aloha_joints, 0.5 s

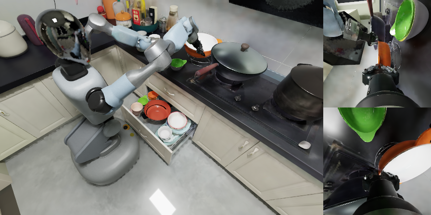R joints -115 -71 80 52 3 10 -61, 789 -271 741, 60 -28 -75, 66 71 26, 11. L joints 124 69 -79 -76 -26 -1 -26, 765 -80 774, 73 -69 4, 7 2 -100, 7. Camera -108 -725 1334, 43 43 -79, 72 -70 1
[2.169, 1.199, -1.380, -1.323, -0.462, -0.024, -0.460, 0.07, -2.000, -1.244, 1.401, 0.906, 0.048, 0.183, -1.069, 0.11]

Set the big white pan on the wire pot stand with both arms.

[2.245, 1.243, -1.433, -1.265, -0.457, -0.001, -0.438, 0.00, -2.047, -1.231, 1.390, 0.851, 0.039, 0.238, -1.035, 0.00]
